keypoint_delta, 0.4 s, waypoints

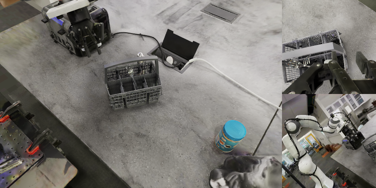R -172 503 572, 29 83 -48, -95 29 -8, 38. Camera 750, 0 80 60, 100 0 0

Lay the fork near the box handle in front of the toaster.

R600579572522465481537450446
